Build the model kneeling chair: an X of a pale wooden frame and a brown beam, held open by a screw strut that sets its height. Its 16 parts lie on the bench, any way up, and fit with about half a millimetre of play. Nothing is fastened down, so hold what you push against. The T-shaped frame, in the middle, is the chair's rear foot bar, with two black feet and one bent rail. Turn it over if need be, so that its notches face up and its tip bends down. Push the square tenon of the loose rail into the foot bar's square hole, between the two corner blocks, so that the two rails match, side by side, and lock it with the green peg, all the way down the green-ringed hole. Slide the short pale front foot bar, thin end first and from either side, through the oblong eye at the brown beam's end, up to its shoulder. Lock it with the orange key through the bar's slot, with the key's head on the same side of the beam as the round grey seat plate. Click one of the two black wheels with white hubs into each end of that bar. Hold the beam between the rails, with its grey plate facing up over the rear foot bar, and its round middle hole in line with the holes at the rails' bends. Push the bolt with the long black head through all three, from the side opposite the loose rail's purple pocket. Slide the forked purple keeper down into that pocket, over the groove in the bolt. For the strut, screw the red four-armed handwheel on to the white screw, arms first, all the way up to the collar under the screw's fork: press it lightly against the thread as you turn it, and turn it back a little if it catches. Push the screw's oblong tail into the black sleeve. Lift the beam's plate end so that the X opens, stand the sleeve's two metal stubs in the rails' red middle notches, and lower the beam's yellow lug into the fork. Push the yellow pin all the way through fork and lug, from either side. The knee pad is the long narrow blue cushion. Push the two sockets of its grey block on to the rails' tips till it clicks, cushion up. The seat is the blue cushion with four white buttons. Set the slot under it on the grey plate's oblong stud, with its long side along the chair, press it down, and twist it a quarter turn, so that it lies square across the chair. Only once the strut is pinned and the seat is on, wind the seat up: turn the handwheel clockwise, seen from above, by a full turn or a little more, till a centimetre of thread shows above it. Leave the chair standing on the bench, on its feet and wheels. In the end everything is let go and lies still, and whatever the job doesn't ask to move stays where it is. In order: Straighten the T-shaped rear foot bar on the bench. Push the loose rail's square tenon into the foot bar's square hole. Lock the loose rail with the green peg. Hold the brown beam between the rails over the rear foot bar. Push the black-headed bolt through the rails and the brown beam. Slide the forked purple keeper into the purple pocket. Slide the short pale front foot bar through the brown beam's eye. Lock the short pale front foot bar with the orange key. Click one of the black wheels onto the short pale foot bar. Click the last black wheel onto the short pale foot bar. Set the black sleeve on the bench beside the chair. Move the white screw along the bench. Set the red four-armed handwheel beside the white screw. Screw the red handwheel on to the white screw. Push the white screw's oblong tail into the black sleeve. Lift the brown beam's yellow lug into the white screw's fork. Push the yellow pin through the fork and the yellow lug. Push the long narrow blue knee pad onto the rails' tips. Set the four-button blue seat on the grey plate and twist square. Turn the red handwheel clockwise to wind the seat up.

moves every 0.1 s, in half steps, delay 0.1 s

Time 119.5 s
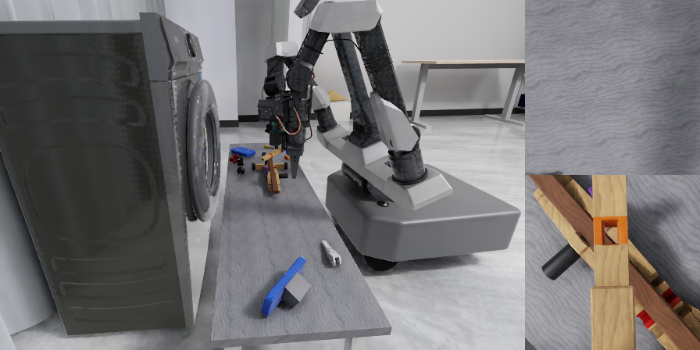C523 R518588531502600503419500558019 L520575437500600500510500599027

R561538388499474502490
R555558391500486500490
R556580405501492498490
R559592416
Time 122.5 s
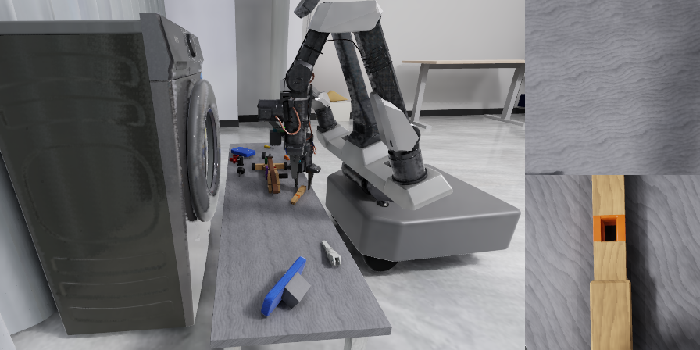C523 R536611501502600503410500543037 L520575437500600500510500599027

R445438545498518499500
R424452581501528498500 L495520541495470497511
R418460596500532496500 L490540582492442493511
R427460608499532497500 L497552615492444493505
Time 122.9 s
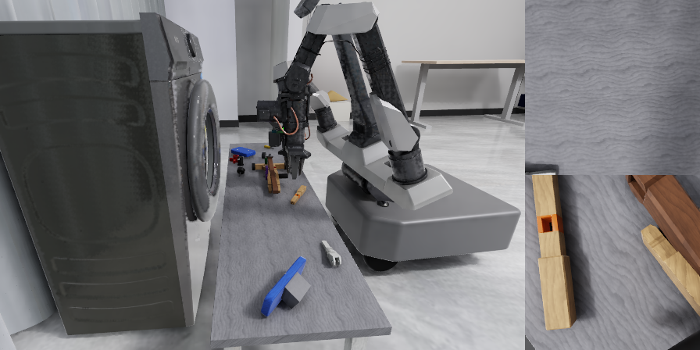C523 R527602511504600503415501553037 L519577441501600497491504600035

R434458612500532500500 L503550617488444498500
R451456619500532500500 L514546621486448504500
R460454620499534502500 L522542620487452507500
R464454624499534502500 L533538620490454510500
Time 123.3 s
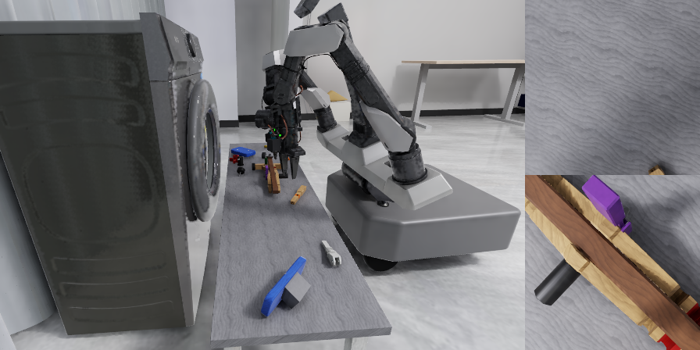C523 R515594537506600503430502572037 L520588466503599487442512581037

R462454623499534502500 L540534617489454515500
R461456622499534502500 L551530614492458518500
R461456622498534503500 L556528612494458522500
R469454623499536506500 L553536592498468520500
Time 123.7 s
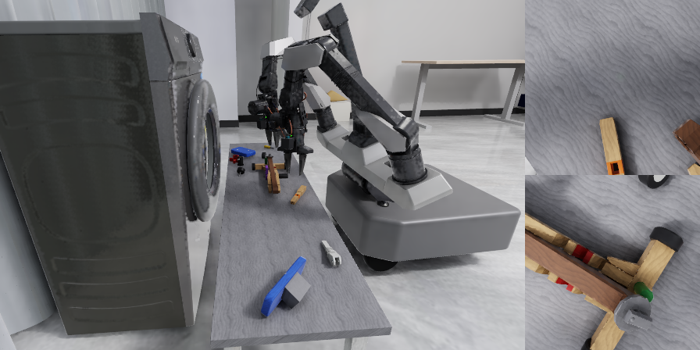C523 R509587561507600501448503585037 L528593487494598480414505551037

R480450624500538509500 L546546572500478516500
R499448624500538512500 L526532535501488507500
R512446624502540513500 L510512515
R510464575501524510500 L499498506
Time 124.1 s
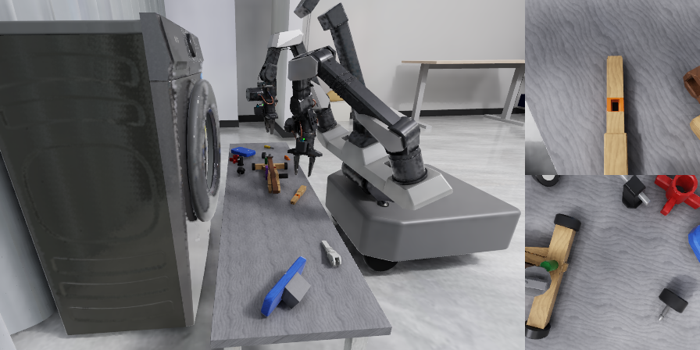C523 R508578585502600500471501596037 L534599496490597479410500543037

R500484528502510505500 L498498503
hold
hold
hold
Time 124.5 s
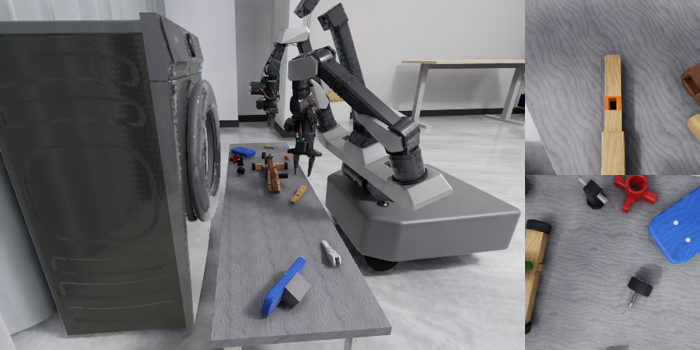C523 R508575588499600500474499597037 L534599496490597479410500543037

L498524495
L499544490
L502552480
L505546482
L502536488
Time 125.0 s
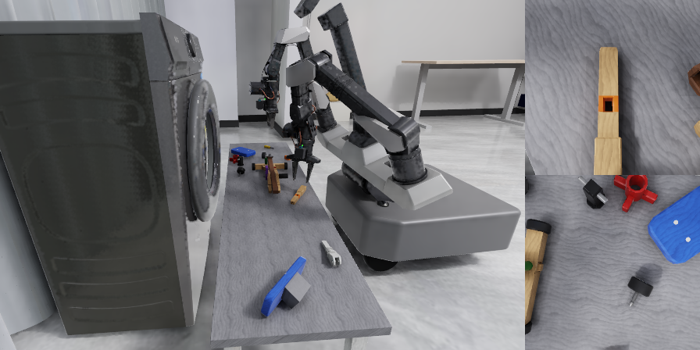C523 R508575588499600500475499597037 L533607495489597480410498543037

L503530490
L502526492
L504520493
L503516495
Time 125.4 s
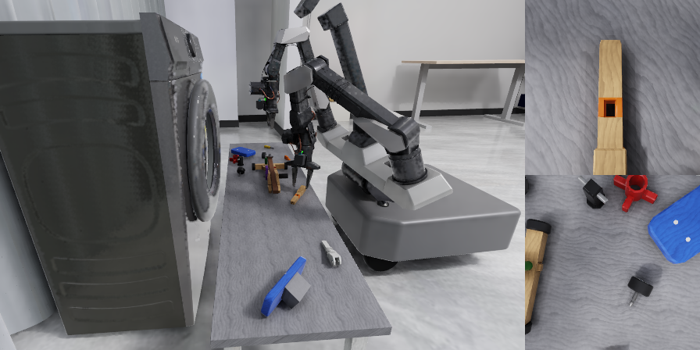C523 R508575588499600500475500597037 L533611494489597480409499542037

L501516494
L502518492
L502520492
L504514493
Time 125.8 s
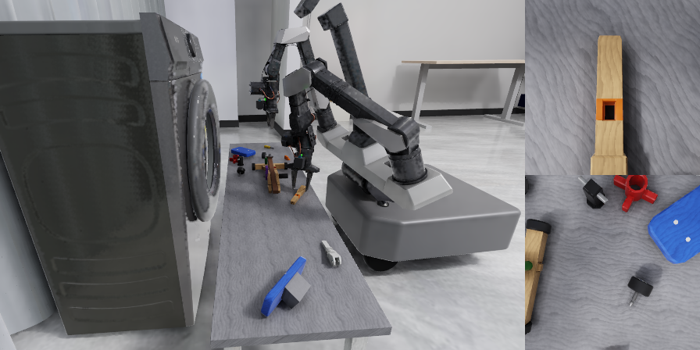C523 R508575588499600500475500597037 L532614493489597480409499543037

L503508495
L504504498
L503504499
L504504498
L504504498
hold
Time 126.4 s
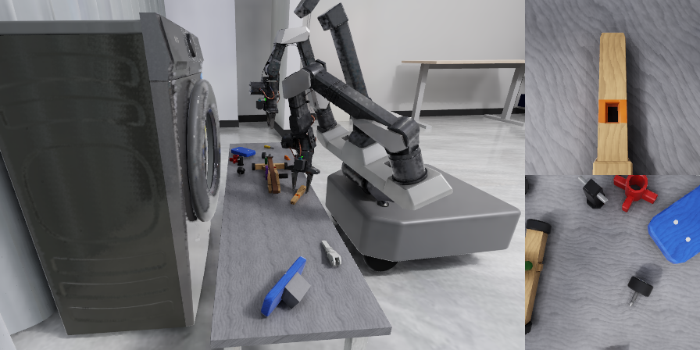C523 R508575588499600500475500597037 L533614493489597480409499543037

L501502498498498499462
L500500500498498499462
L500500500498500499478
L500500500500500500482
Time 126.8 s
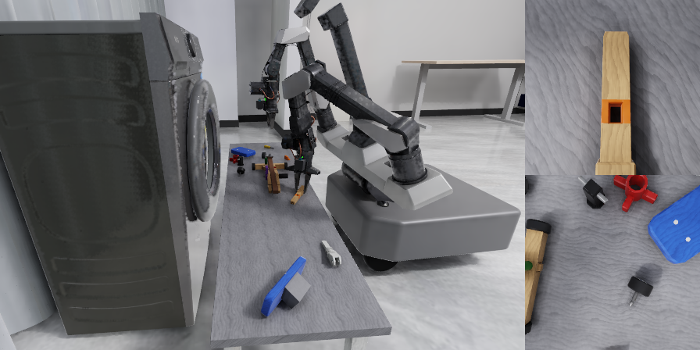C523 R508575588499600500475500597037 L533615493490597479409500542019

L500500500500500500482
L500500500500500500482
L497498501
L500500500
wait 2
R499510461488474505519 L500472500
R498522423476448510519 L500444500500504500490
R507526403473438512510 L501436503506528501490
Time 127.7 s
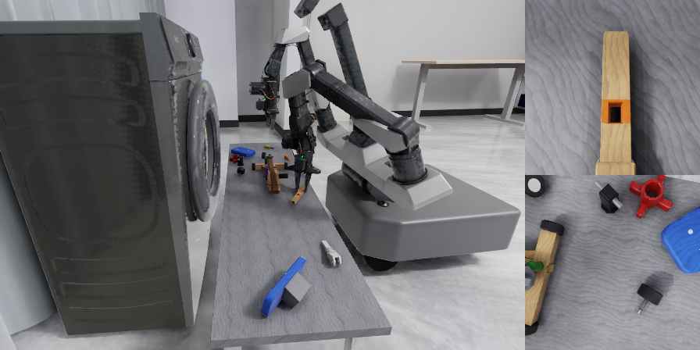C523 R507577581496600492458506590055 L533611492491597478410502543019

R512524401474438513500 L506440506511548501490
R511528400474438513500 L514462496508558502490
R508532401473438515500 L512480495508562502490
R503542398473438515500 L515500490507562504490
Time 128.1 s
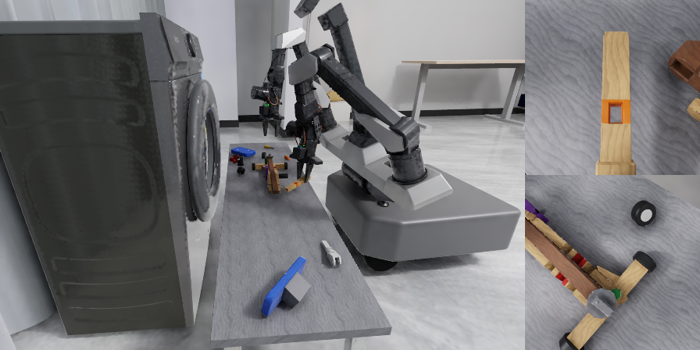C523 R507582561492595470421513561056 L535603492483598489436497576019

R496548397473438515500 L516514488507562504490
R495560399475442516500 L516528484503562506490
R493568399476446518500 L514538480501562510490
R507576403476446518500 L508534477498548508490
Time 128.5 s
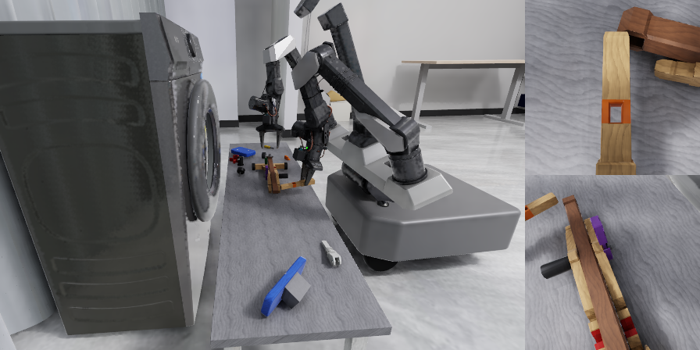C523 R505591541497587450402508519056 L536607492475597504480491598019

R517578406475446520500 L500526475497534505490
R517552445485468510500 L495512488498518503490
R512526484497492501500 L499504493
R502504497
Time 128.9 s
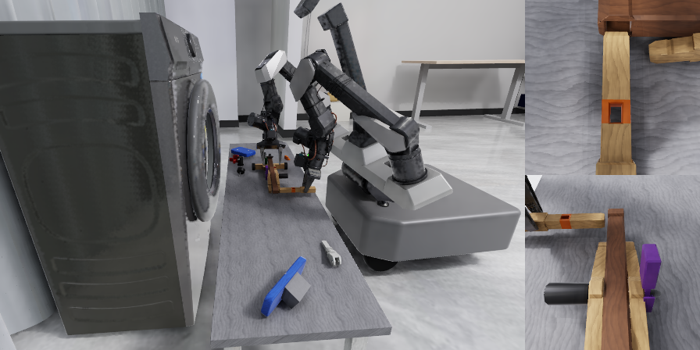C523 R508601529503580441400500495056 L536611489474596506495493600019

hold
hold
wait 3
R501514489
R502526480
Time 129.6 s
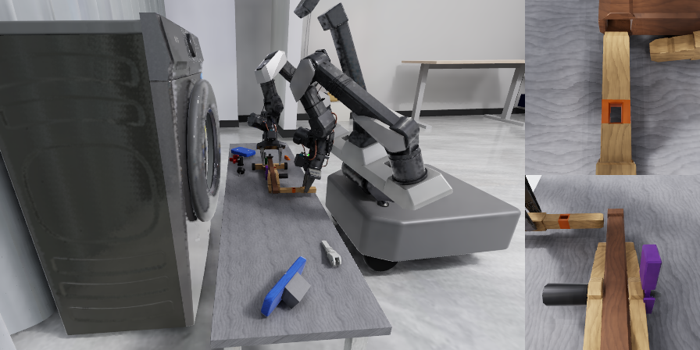C523 R507602528502580440400499495056 L536611488474596506495493600019

R505530480
R504526484
R502518488
R501516489
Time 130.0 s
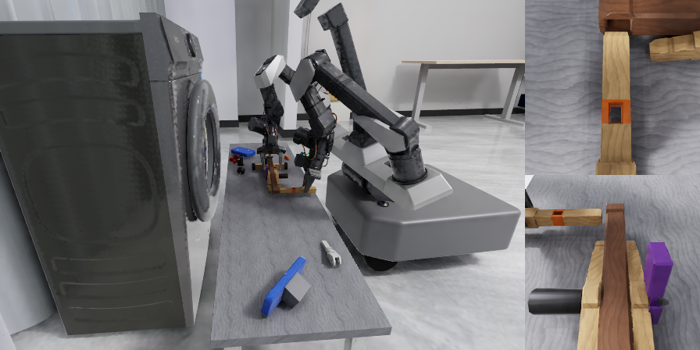C523 R508606525502580440400499495056 L536611488474596506495493600019

R500514491
R500514491
R500514491
R501514489
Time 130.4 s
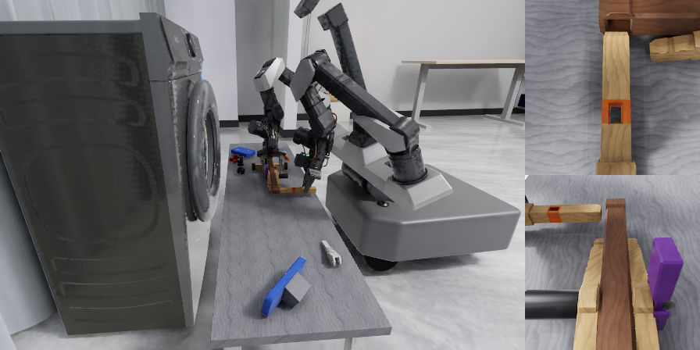C523 R508608523502580440400499495056 L536611488474596506495493600019

R500510491
R500506496
hold
hold
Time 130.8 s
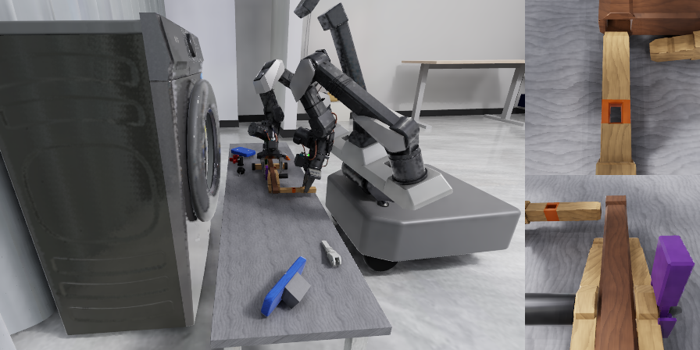C523 R508610522502580440400499495056 L536611488474596506495493600019

hold
R500502500500502500460
R500502500500502500460
R502500501500500500460
R500500500500500500460
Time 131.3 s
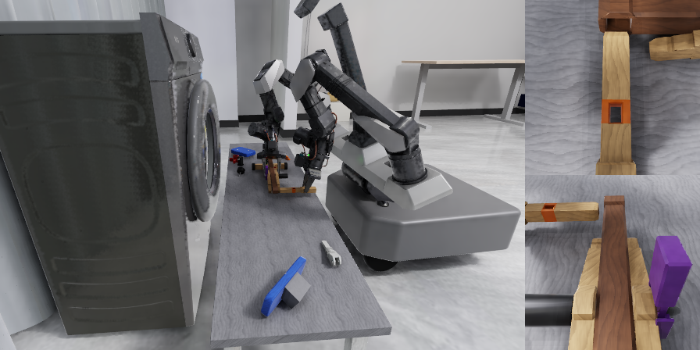C523 R507610522502580440400499496044 L536611488474596506495493600019

R500500500500500500460
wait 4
L493498501
L487496502502500501490
L489496503
L487496502
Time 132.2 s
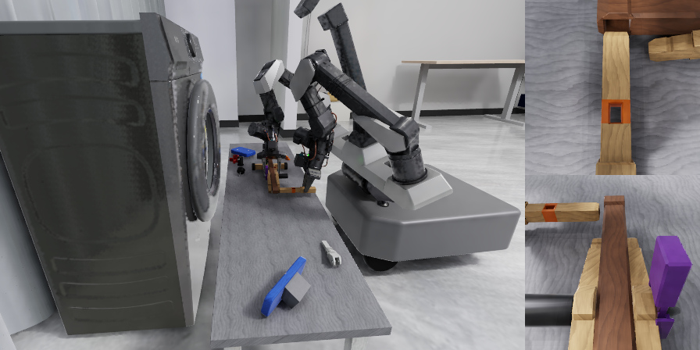C523 R507610522502580440400499496044 L536611488474596506495493600019

L486498501
L484498500
L482498499
L487498499
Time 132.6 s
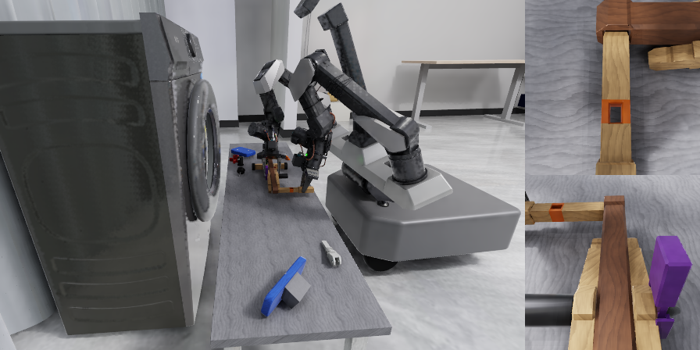C523 R507610522502580440400499496044 L534611488473596506496493600019

L493498501
L496498500
L496498500
L496498500
L496498500
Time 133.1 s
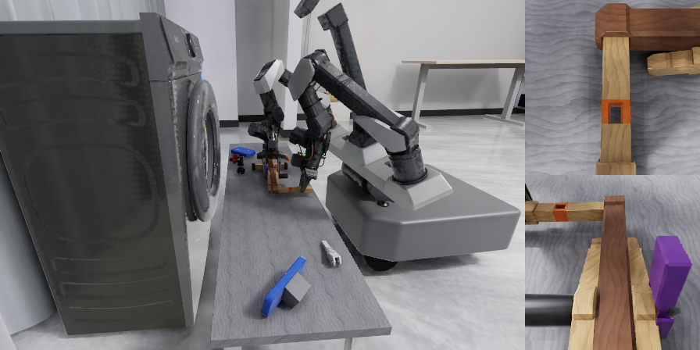C523 R507610522502580440400499496044 L533611489473596506496492600019

hold
hold
hold
L493500501
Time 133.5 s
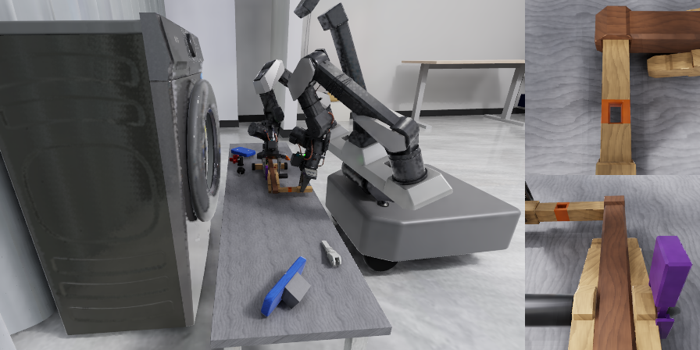C523 R507610522502580440400499496044 L533610489474596506495492600019

L485500498
L480500498
L480498498
L488498500
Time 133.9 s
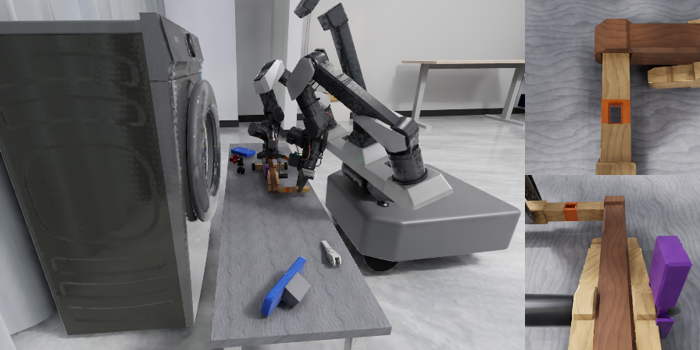C523 R507610522502580440400499496044 L530610488474596506496492600019

L488500500
L487500499
L487500499
L487498499
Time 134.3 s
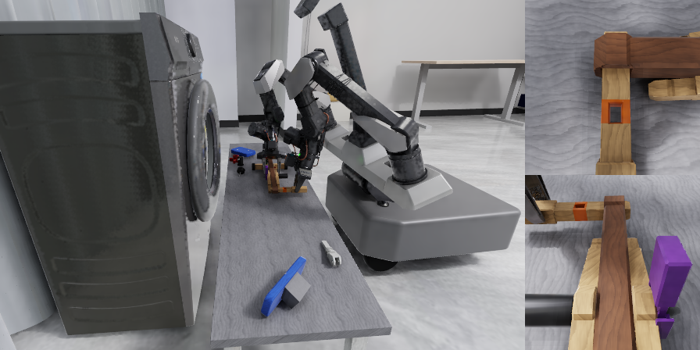C523 R507610522502580440400499496044 L528610488474596506495492600019

L484498500498500499490
L486498501
L491500500
hold
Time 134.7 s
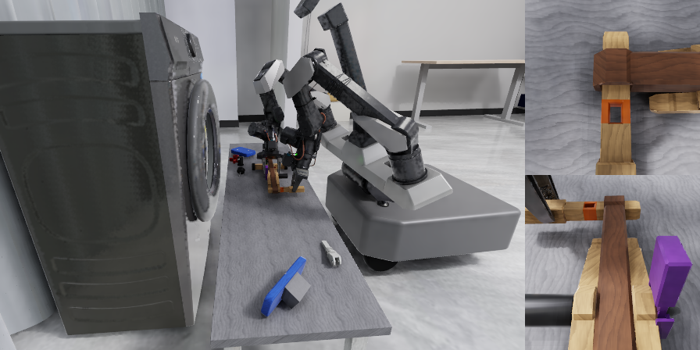C523 R507610522502580440400499496044 L525610488474596506495493600019

hold
hold
L493500501
L484500500
L481500501
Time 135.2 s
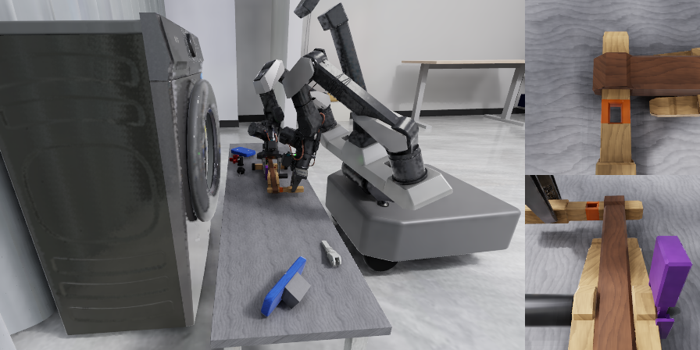C523 R507610522502580440400499496044 L524610488474596505496493600019

L482498499
L482498499
L479500500
L479500500
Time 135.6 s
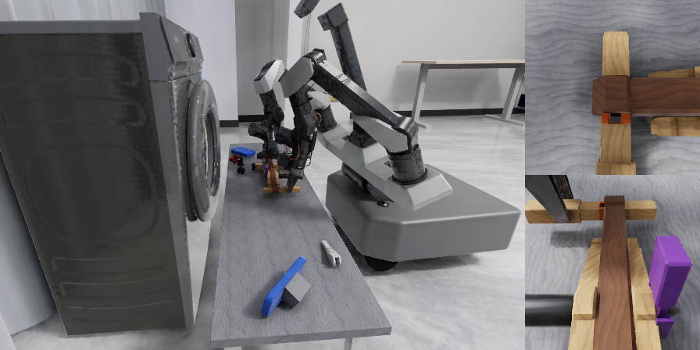C523 R507610522502580440400499496044 L520610488474596506496493600019

L479498500
L488498500
L488500500
L487500499
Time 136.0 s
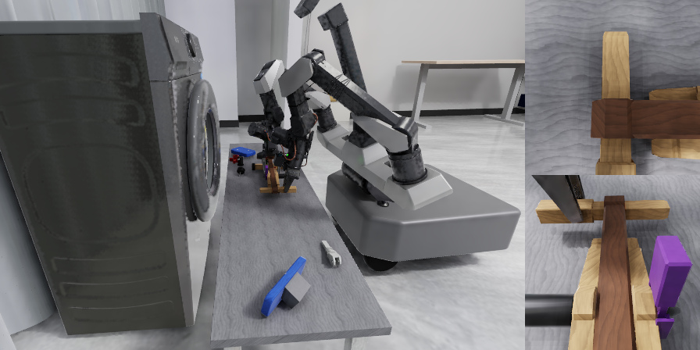C523 R507610522502580440400499496044 L518610488474597506496493600019

L487500499
L487500499
L484500500
L487500499
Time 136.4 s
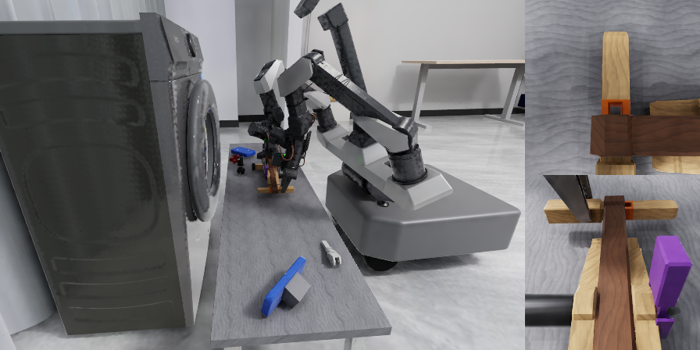C523 R507610522502580440400499496044 L516610488474596506496493600019

L493500501
hold
hold
hold
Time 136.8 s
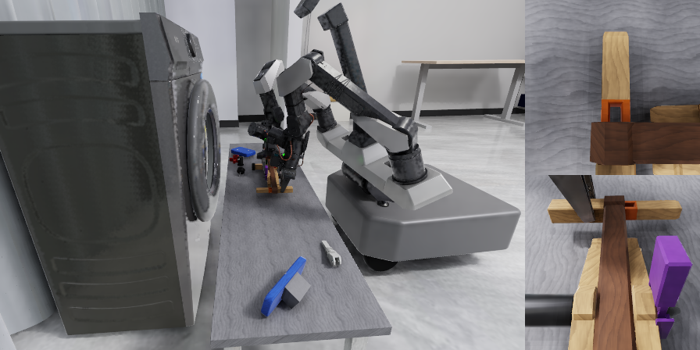C523 R507610522501580440400499496044 L515610488475597506496493600019

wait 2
L497500501499500502520
L498500499499500502520
L500500500500500500515
L506502501
L504502500
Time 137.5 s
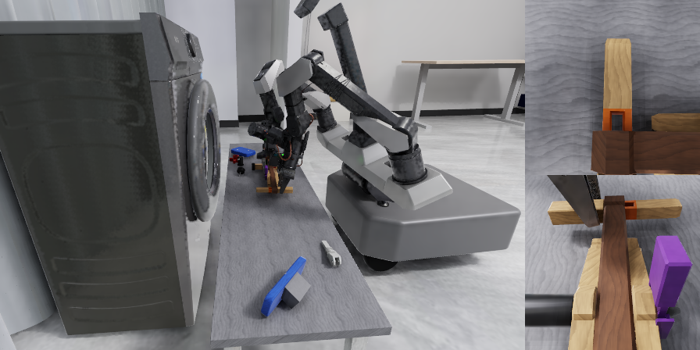C523 R507610522501580440400499496044 L514610488473596505495493600037

L503502502
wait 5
R500500500500500500520
R500500500500500500520
R500500500500500500516
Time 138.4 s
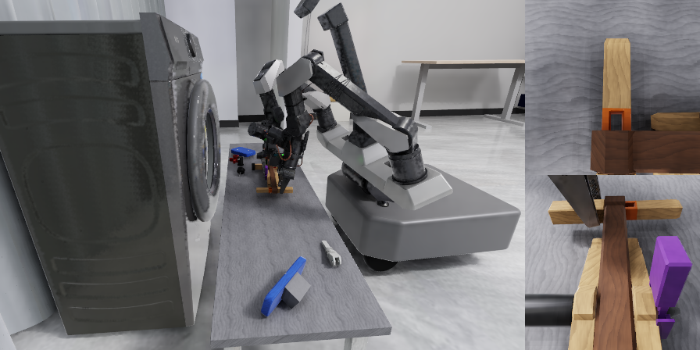C523 R507610522501580440400498496060 L514610488474596505495493600037

hold
hold
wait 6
R499476518 L508480498
R498454536 L514460496
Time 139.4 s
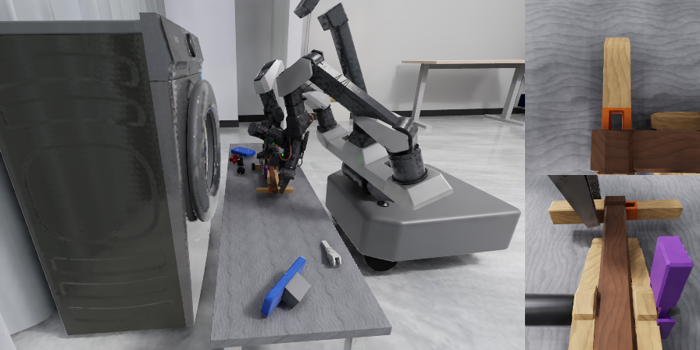C523 R508609522502580440400499495062 L514610487474597505495494600037

R489442560 L514446499
R480444576 L512444500
R484452601503510495500 L510464499
R490458616504518489500 L503484499
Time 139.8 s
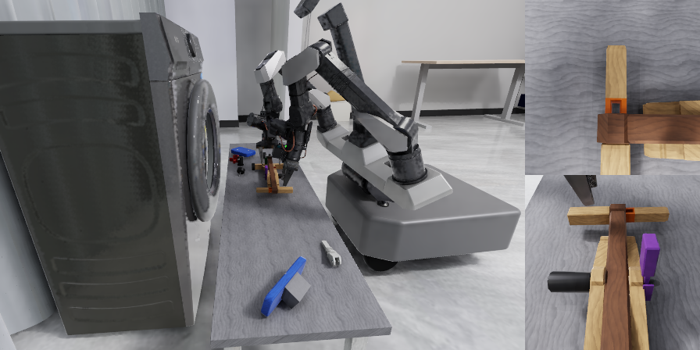C523 R506599536503580440400501496062 L517601487474596506495493600037

R497474623509536473500
R501488620511550460500
R504502603513554457500
R507514589515554453500
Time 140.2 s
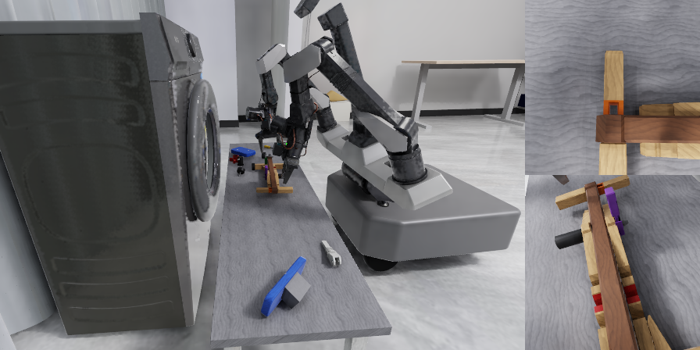C523 R507597559506583444407525526062 L517600487474596506495493600037

R510518572513554452464
R506522566513556452464
R513520558512556454478
R517516556512556454500
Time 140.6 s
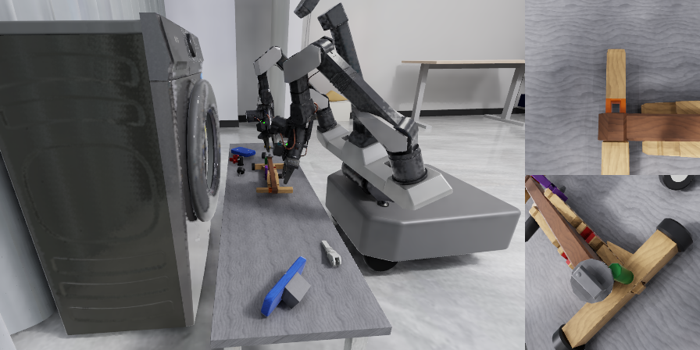C523 R510600572514584448438549561027 L517601487474596505495493600037

R520512550512556454500
R518510549512556454500
R519508548511556456500
R520506546511556456500
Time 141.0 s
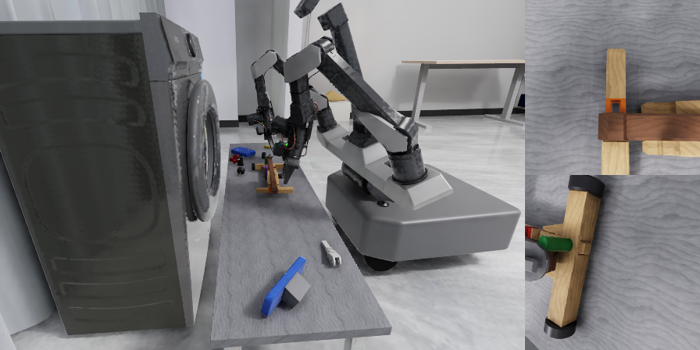C523 R514602582520583448485555582027 L517601487474596505495493600037

R521502544511556456500
R520500541511556456500
R520498539511556456500
R520498537509558455500
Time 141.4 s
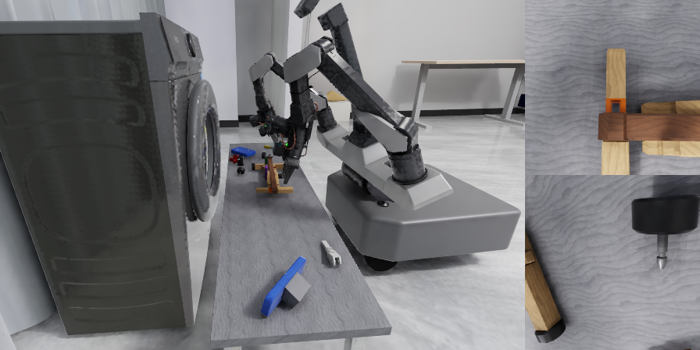C523 R519601589525580445536545582027 L517600487474596505495493600037

R519496536509558455500
R521494535509556455500
R519492531507556456500
R518490529507558456500
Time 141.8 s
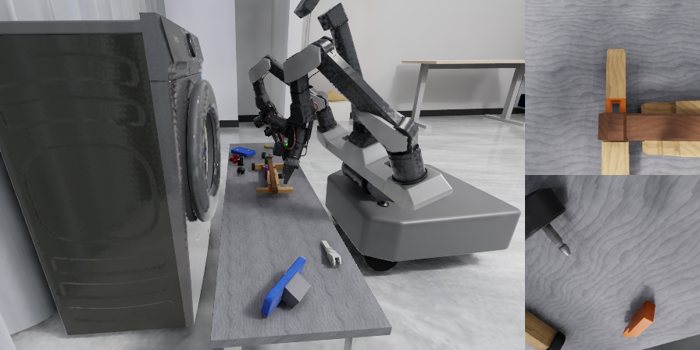C523 R522600595526576440573525563027 L517600487474596505495493600037

R515508527506548462500
R512522523504540468500
R507520513504522481500
R504508505501506494500
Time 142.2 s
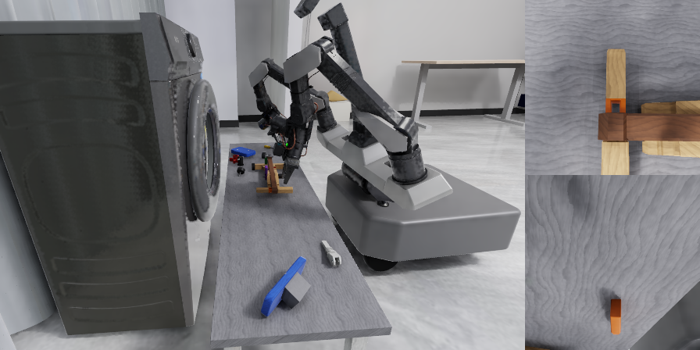C523 R525602600525571435593500536027 L517600487474596505495493600037

hold
hold
R502522488
R504538477499498502500
R512538470
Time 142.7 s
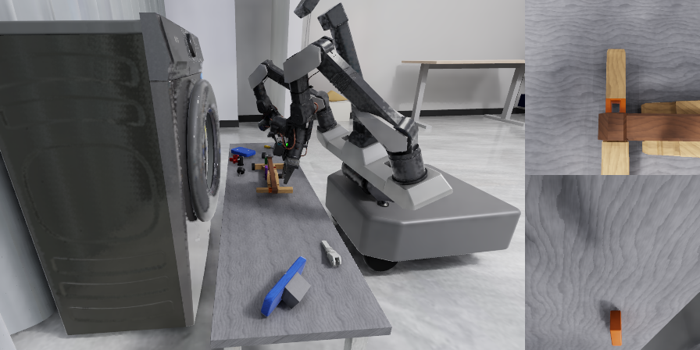C523 R524606598524572435593501536027 L517600487474596505495493600037

R512532475498496499500
R512524479
R510520483
R508516486
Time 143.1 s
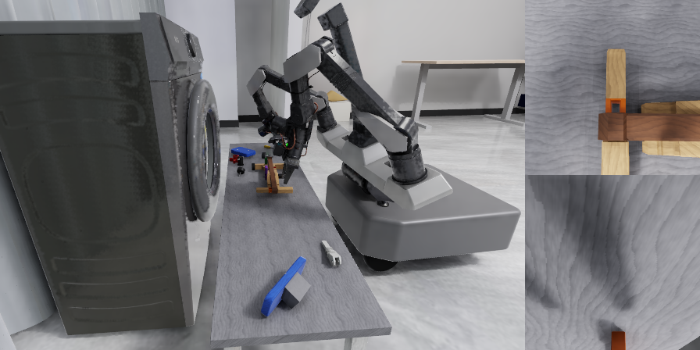C523 R526611594525572436593502538027 L517600487474596505495493600037

R506510490
R508508491
R506508490
R507510488
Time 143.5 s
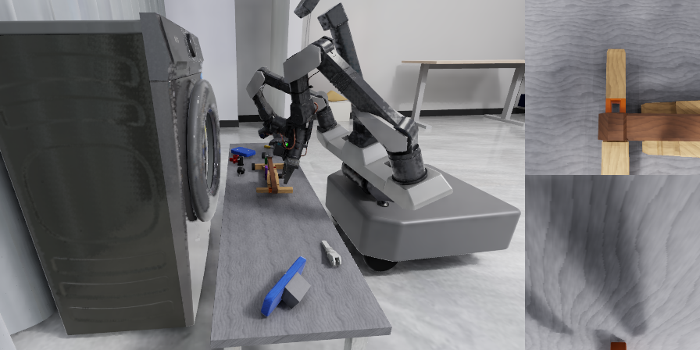C523 R526613593525572435593502538027 L517600487474596505495493600037

R507512488
R507506492
R505502496
hold
